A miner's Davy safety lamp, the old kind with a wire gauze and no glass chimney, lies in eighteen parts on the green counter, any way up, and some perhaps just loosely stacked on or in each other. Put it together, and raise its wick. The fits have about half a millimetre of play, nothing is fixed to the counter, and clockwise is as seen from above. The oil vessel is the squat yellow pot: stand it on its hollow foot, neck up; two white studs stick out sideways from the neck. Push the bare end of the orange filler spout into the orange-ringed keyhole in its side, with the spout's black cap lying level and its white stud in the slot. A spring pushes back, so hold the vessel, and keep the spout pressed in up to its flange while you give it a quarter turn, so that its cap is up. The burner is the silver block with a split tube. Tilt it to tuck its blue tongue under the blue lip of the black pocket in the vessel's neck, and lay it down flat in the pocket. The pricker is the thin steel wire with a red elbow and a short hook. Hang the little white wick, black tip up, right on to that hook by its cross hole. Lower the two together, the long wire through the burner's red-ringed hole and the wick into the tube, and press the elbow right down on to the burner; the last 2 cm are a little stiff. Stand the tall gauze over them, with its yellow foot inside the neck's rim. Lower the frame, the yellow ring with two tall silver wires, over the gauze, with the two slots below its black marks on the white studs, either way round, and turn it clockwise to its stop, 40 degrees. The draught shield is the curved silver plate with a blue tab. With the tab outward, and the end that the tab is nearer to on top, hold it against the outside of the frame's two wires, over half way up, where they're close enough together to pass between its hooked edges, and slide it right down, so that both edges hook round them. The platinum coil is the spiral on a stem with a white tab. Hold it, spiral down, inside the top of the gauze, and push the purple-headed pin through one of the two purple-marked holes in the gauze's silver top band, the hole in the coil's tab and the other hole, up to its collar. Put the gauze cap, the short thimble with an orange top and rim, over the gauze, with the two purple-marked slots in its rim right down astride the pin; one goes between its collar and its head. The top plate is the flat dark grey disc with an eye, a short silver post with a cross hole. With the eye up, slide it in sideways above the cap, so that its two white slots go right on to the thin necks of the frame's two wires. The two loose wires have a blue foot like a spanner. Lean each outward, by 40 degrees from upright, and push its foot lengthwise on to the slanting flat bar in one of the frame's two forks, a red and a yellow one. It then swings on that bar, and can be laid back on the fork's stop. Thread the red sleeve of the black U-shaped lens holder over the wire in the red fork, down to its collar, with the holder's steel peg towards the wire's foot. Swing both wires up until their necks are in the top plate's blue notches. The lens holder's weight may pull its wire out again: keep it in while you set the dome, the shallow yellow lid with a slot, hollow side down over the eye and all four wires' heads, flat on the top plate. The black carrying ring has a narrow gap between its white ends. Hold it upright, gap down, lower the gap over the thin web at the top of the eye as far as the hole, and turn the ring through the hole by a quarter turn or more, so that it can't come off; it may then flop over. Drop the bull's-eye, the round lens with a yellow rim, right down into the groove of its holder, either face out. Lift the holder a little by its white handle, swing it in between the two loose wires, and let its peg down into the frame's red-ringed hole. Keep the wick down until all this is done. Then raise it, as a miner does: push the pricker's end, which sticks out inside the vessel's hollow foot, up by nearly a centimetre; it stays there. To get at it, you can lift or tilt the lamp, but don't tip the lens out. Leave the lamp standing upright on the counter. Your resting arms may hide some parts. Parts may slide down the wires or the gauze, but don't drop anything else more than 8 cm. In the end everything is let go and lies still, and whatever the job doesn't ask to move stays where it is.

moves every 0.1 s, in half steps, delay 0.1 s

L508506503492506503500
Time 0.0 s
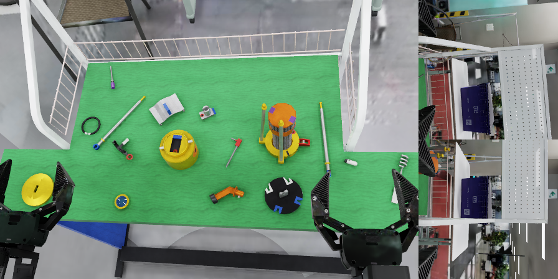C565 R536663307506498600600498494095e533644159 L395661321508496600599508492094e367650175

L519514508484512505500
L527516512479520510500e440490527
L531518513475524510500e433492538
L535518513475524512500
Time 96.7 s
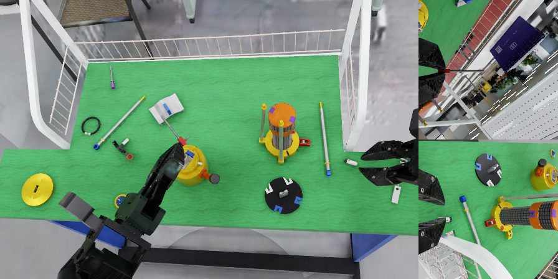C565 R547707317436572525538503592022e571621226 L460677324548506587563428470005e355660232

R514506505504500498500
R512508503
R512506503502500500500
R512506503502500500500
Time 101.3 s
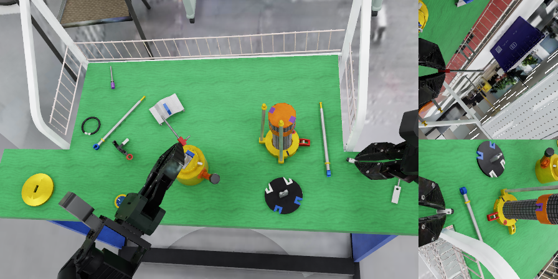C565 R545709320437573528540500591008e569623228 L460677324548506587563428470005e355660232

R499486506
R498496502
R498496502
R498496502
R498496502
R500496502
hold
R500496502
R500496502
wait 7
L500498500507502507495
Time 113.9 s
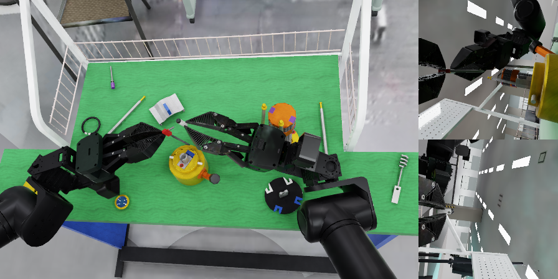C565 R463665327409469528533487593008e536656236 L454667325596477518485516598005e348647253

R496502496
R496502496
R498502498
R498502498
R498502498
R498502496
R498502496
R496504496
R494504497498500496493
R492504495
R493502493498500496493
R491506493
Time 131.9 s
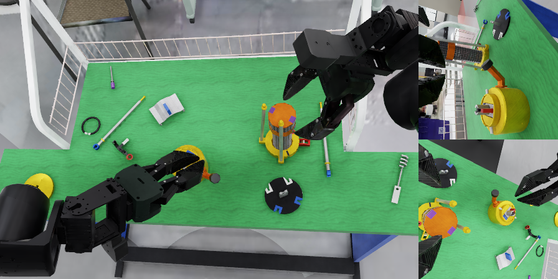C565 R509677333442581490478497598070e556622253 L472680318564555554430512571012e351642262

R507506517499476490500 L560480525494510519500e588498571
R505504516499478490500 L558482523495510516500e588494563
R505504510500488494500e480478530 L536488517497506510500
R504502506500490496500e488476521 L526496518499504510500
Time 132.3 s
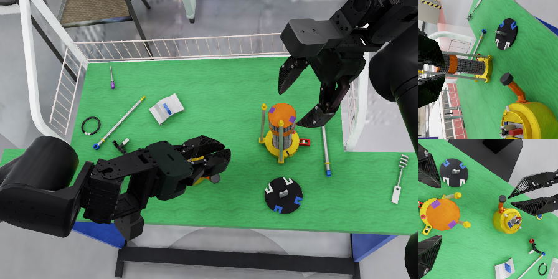C565 R510678336449584482464498593070e548619263 L484677321560565546435507575012e366641275

R510504503501488492500 L527502512499504510500
R504502502501490494500 L529498512501504508500
R502502502500492496500 L521502510501504508500
R502502502500492496500 L519502506500504506500
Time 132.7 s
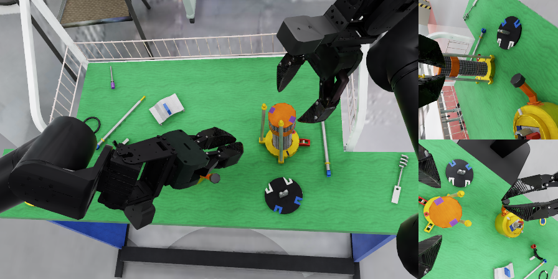C565 R510678337453586479458499591070e545616266 L489677323558568545436504577012e373639279

R502502502500492498500 L514502505500502506500
R504502500500494498500e495480510 L512502505500502506500
R504502500500496498500e499480508 L512500505500504504500
R512504499500494494500 L512500505500504504500
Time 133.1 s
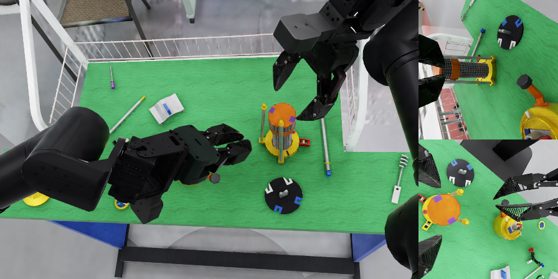C565 R510677337454586478454498589070e542614269 L492677324557570543438501579012e378637281

R506504500500496496500 L512500505500502504500
L506500503
hold
hold
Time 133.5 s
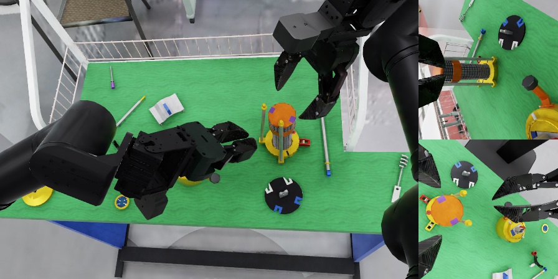C565 R510677338456587477452499588070e542613270 L494677324556570543439501579012e380636282

hold
hold
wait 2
R492512497500498500500
R487522493
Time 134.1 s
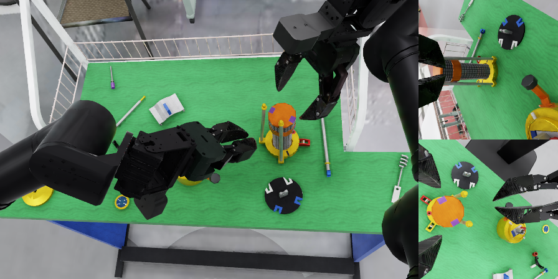C565 R510678338456587477452499588070e542614269 L493677324556571543439500579012e380636283

R485526491
R489520493498498500500
R492516495
R492516495
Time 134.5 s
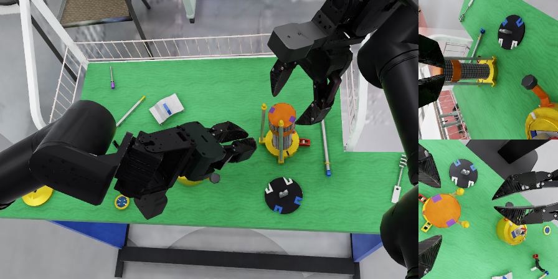C565 R508682336456587476451499587070e541615269 L493677324556571543439500579012e380636283

R494516495e506492500
R494516495e506490500
R500516494
R496510496
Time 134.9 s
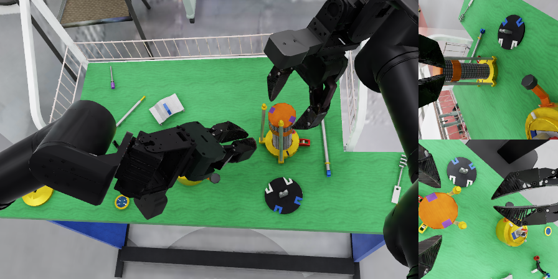C565 R507685336456587476451499587070e542614269 L493677324556571543439500579012e380636283

R498504498
hold
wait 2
R498502498500500500460
R500502500500500500460
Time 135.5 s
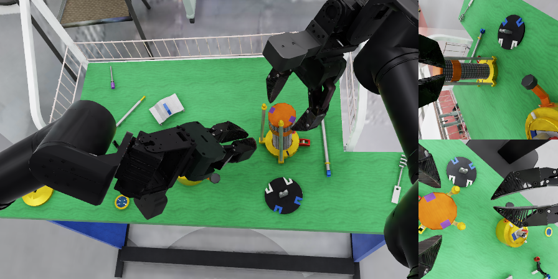C565 R506685335456587476451499587058e542614269 L493677324556571543439500579012e380636283

R500500500500500500460
R500500500500500500460
R500502498500500500460
R500502500500500500460
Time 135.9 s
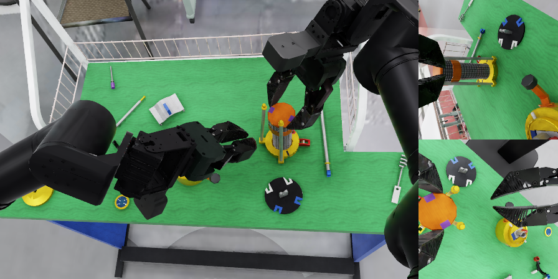C565 R506685335456587476451499587053e542614269 L493677324556571543439500579012e380636283

R500502500
hold
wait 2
R502488500
R504474500
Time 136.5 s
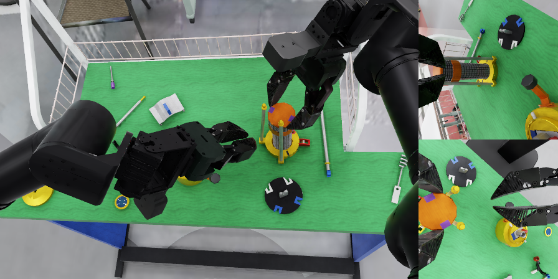C565 R507684335456587476451500587053e543614269 L493677324556571543439500579012e380636283

R504462500
R500458502
R498460502
R496460502
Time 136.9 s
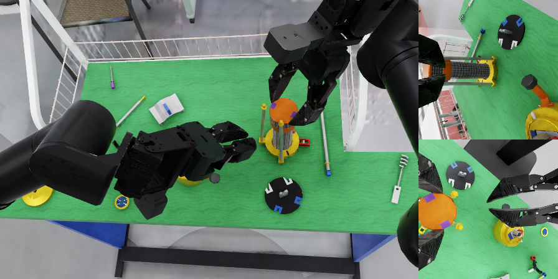C565 R507678335457587476451500587053e545611268 L493677324556571543439500579012e380636283

R505464508e504472504
R511468511e495472510
R533478511502506498490
R539482509500512498490
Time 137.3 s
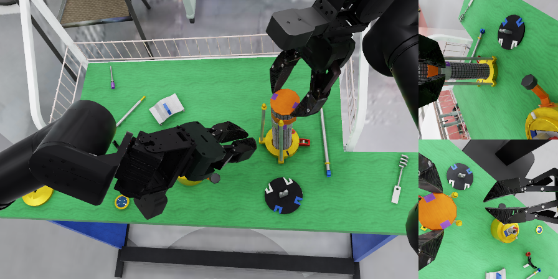C565 R509672336456587477452499588053e548607267 L493677324556571543439500579012e380636283

R551486488500520500490
R553490465500524500490
R547494460500518500490
R524506454500510502490
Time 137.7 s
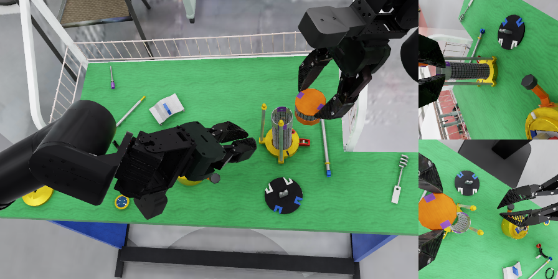C565 R521671331453587485467499594053e559605256 L493677324556571543439500579012e380636283

R521520444500510502490
R527528434498510500490
R511516459
R507522463498502500490
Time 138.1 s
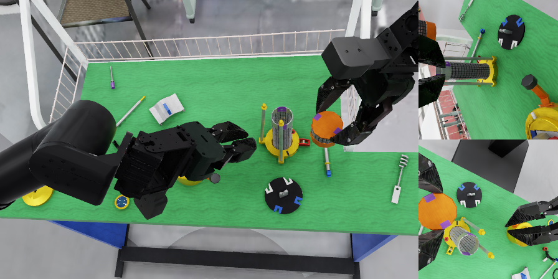C565 R525675321452587487473499596053e568604245 L493677324556571543439500579012e380636283

R512534455500504500490
R523544442498506500490
R511526463
R509532469500502500490
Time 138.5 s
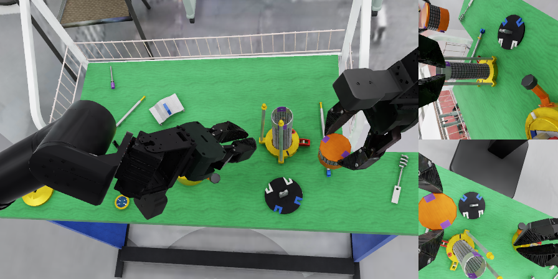C565 R529682313451587489476499597053e571605237 L493677324556571543439500579012e380636283

R513544465502504500490
R520558450498506500490
R509534469
R508538477498502500490
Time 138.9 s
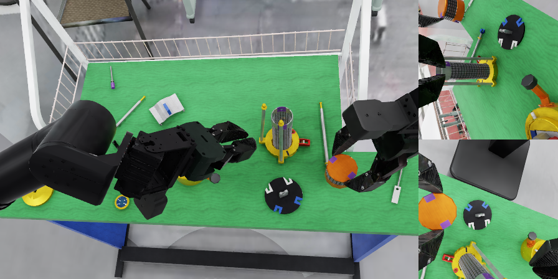C565 R532690306451587490479499598053e573606232 L493677324556571543439500579012e380636283

R508550479500504500490
R516560471
R511534483498504500490
R505528494
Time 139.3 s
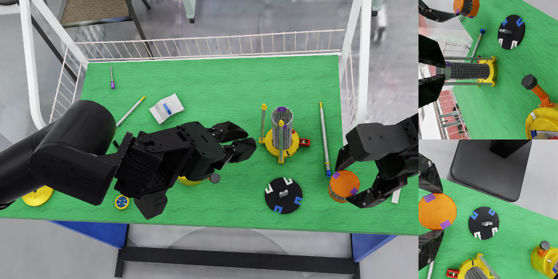C565 R534699303451587491482500598053e573608231 L493677324556571543439500579012e380636283

R504530498500504500490
R503534492
R502526496
R500522500
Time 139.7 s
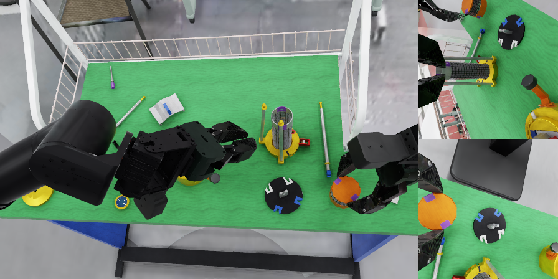C565 R534705302451587492483500599053e573609232 L493677324556571543439500579012e380636283

R500518500
R502510500
R500510500
R498512500
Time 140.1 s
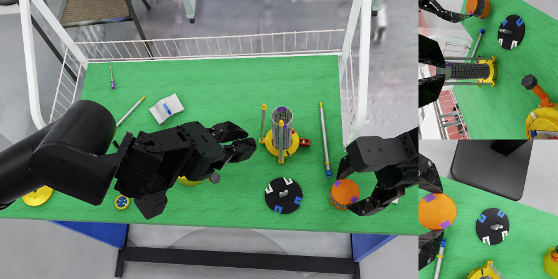C565 R534708302451587492483500599053e572611233 L493677324556571543439500579012e380636283

R500516498
R500514500
R500508500
hold
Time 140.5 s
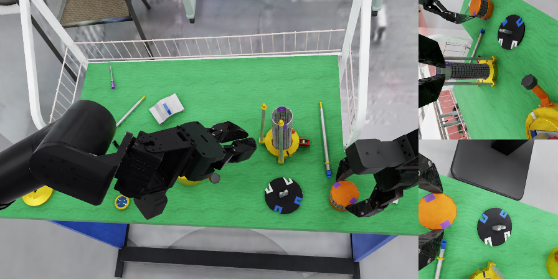C565 R534710302451587492483500599053e572612233 L493677324556571543439500579012e380636283

hold
hold
R500500500500500500516
R500500500500500500516
R500500500500500500514
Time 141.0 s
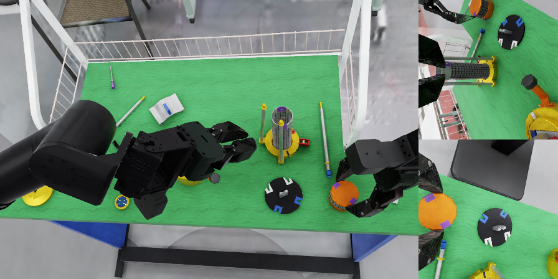C565 R534710302451587492483500599061e572612233 L493677324556571543439500579012e380636283

R500500500500500500507
hold
hold
hold
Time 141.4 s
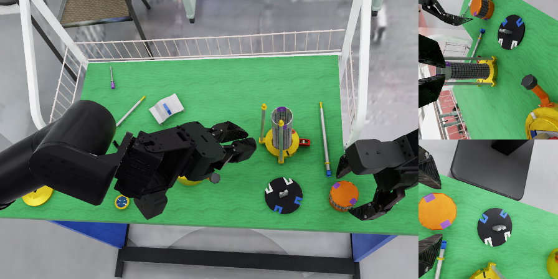C565 R534710302451587492483500599067e572611233 L493677324556571543439500579012e381636283

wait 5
R510480503500500500492 L513514507500498504540
R520462504500500500492 L525528516499496506540
R525452510502502502493 L536542523500500502540
R519454510502504504500 L535550533502502498540
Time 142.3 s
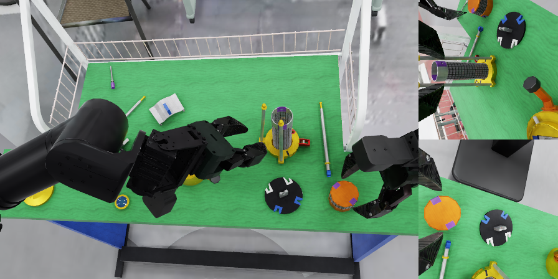C565 R538704302450586492484500599060e573610231 L499683329555571544438499579056e385637283

R513470507 L520536520500502498529
R501468508502514506500 L508514505500500498518
R491460511505524514500 L502500502502500500507
R491452515505530516500 Le497490506
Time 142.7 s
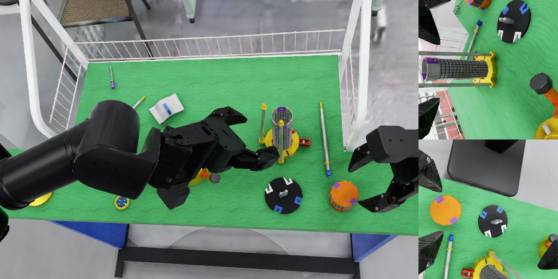C565 R538696304444583501497497600060e575606227 L500686330555571544439499579079e387636283

R489452517503532516500 Le497488506
R490450519503530516500
R492446521505530518500
R490440525505532518500
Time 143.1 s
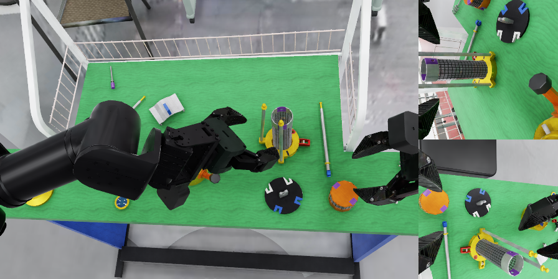C565 R536687308437576515518495598060e577603220 L500686330555571544439499579079e386636284

R490436527503532516500
R488434529503526516500
R490442527503522514500
R492454523503518510500
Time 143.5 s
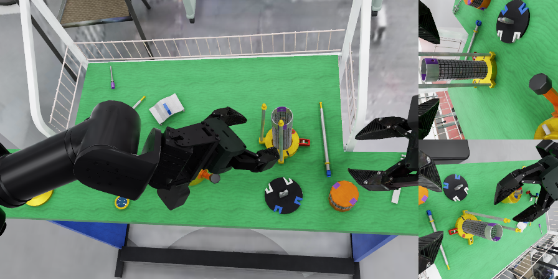C565 R535675313433568530539497592060e578599214 L500686330555571544439499579079e386635284

R493470513500510506500 Le497488506
R493476513500508506500 Le495488508
R495476514502510506500
R495476514502510504500
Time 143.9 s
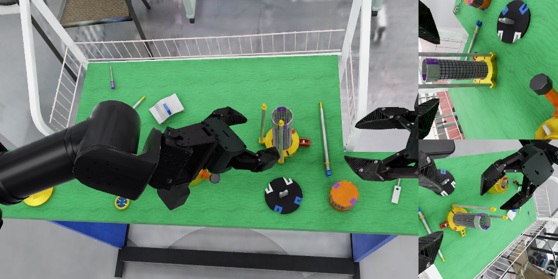C565 R534670317433564537547499588060e578598212 L501686330555571544439499579079e386634285

R495480510500508504500
R495482510500506504500
R497484510502506502500
R497484510502508502500
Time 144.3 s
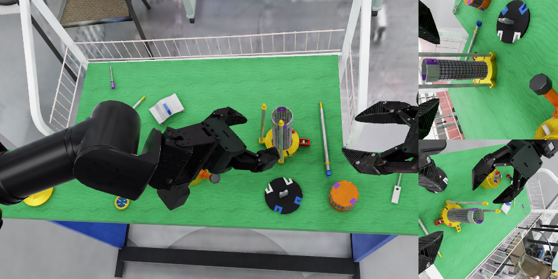C565 R533667319434563541552499586060e578597211 L501686330555571544439499579079e386634285

R495484508500508504500
R496488504
R498492502
R500496502 Le496490504
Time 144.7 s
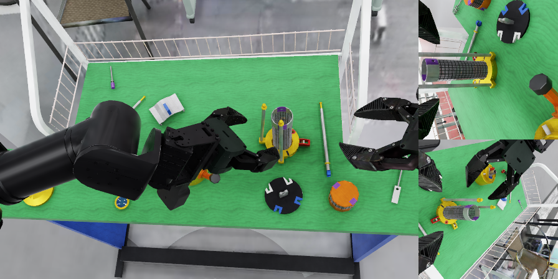C565 R532666319434562542554500584060e578597210 L501686330555571544439499579079e386634285

R500496502 Le496490504
R500496502
R500496502
R500496502
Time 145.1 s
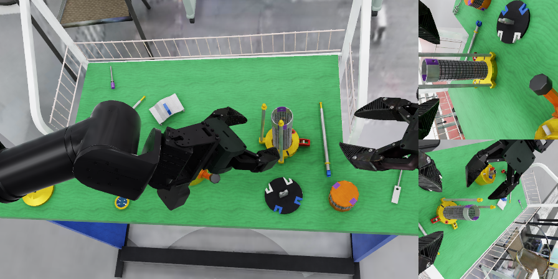C565 R532666319434562542554500584060e578597210 L501686330555571544439499579079e385633286

hold
hold
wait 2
L508510505498500498492
L513516511498500498492
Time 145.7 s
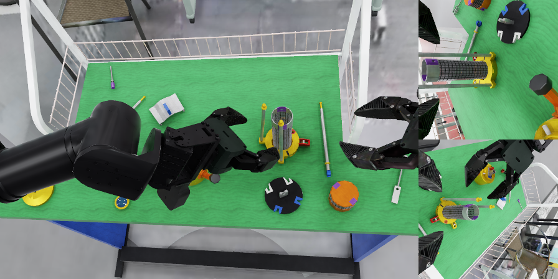C565 R532666319434562542554500584060e578597210 L501687331556571544439499579079e386633286

L515518509500500500493
L510514505
L510512503
L508512505
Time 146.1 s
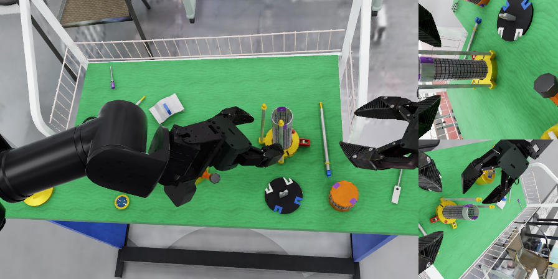C565 R532666319434562542554500584060e578597210 L503689333555571544439499579072e388633286

L510510503
L510510503
L510510503
L506506501e504492506
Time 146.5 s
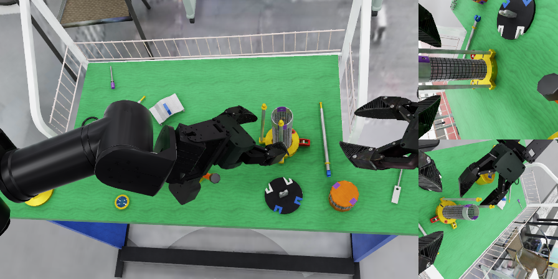C565 R532666319434562542554500584060e578597210 L505692334556571544439499579072e390633286

Le500490506
hold
hold
hold
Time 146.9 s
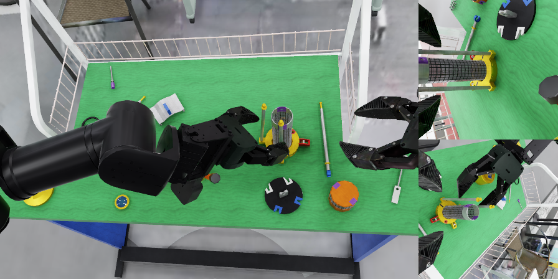C565 R532666319434562542554500584060e578597210 L505692334556571544439499579072e390632286

L500500500500500500460
L500500500500500500460
L500500500500500500460
L500500498500500500460
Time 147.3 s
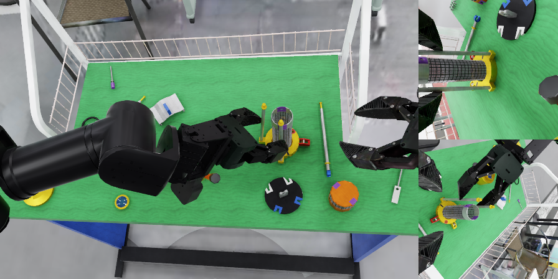C565 R532666319434562542554500584060e578597210 L505692334556571544439499579061e390632286

L500500500500500500460
L500500500500500500460
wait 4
L500490500
L500478500
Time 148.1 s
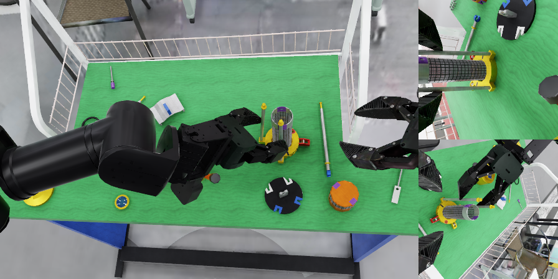C565 R532666319434562542554500584060e578597210 L505691333555571544439499579061e390631287

L502460500
L504446502
L504442502
L504442502
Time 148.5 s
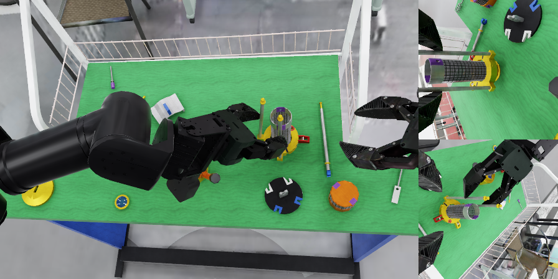C565 R532666319434562542554500584060e578597210 L505683333555571544439499579061e390629288

L504442502
L504440502
L504440502
L504440502e501462516
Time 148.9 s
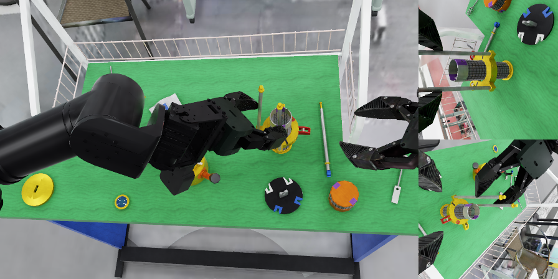C565 R532666319434562542554500584060e578597210 L505673334555571544438499579061e390624290

L504462502e501472512
L502484504
hold
hold
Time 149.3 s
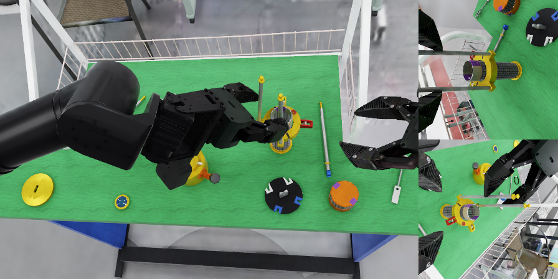C565 R532666319434562542554500584060e578597210 L505668334556571544439499579061e390621291

hold
L500496498
L498490498
L498482500
L500476502
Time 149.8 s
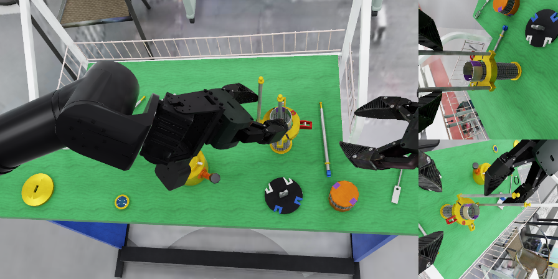C565 R532666319434562542554500584060e578597210 L505666333555571544439499579061e390620292

L500472502
L502470500
L502464502
L502462502e497468510
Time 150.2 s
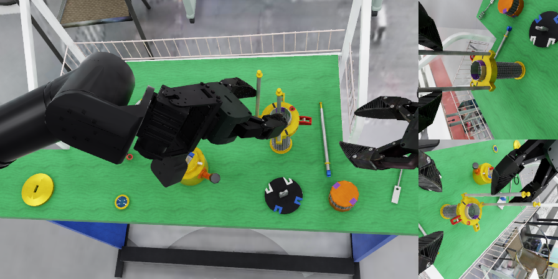C565 R532666319434562542554500584060e578597210 L505660333556571543439500579061e390616293

L502456502e497462510
L500450504
L500468504
L502488504
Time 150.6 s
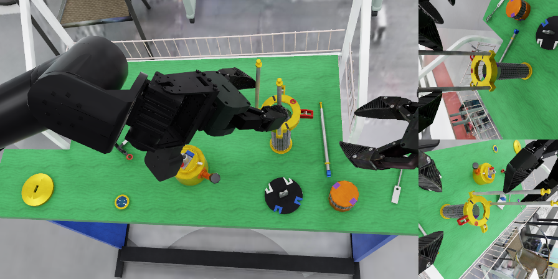C565 R532666319434562542554500584060e578597211 L505653334556571544439499579061e390612294

hold
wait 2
R489506515498492496500 L476484504500508500490
R478510530495482492500 L450470506500516500490
R478504528498486494500 L453466514504510498490
